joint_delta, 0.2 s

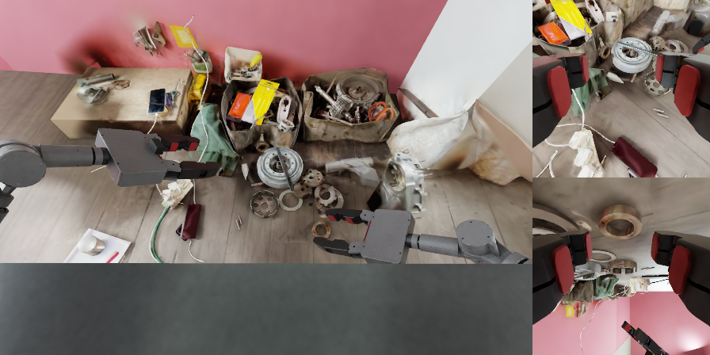R joints 99 -61 49 68 95 -33 -85, 459 -219 49, 35 68 -64, -89 46 1, 104. L joints -95 -64 111 -113 -49 60 25, 623 207 281, 45 -63 -63, -81 -58 0, 106. Torso joints 48. Base. Camera 140 -2 962, 51 0 -86, 0 -100 0

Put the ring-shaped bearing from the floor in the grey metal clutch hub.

R500497500498500501499502 L500500500500500500500499 B500500500
